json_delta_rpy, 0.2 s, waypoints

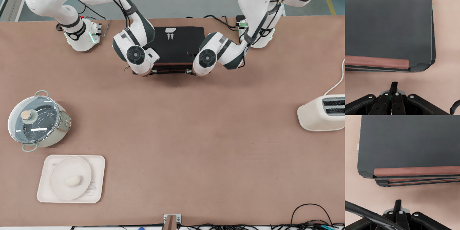R 262 -126 68, -33 -1 -94, 1 100 -2, 0. L 245 151 43, -38 -1 -92, -5 100 1, 1. Camera 854 30 1052, -34 -1 -94, 1 100 -2

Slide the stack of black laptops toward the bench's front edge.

{"right": {"position": {"x": -3.8, "y": 10.6, "z": -22.5}, "rotation": {"roll": 0.7, "pitch": 2.7, "yaw": 2.9}}, "left": {"position": {"x": -2.8, "y": 0.0, "z": -12.1}, "rotation": {"roll": -0.6, "pitch": -0.3, "yaw": -0.8}, "grip": 0.00}}
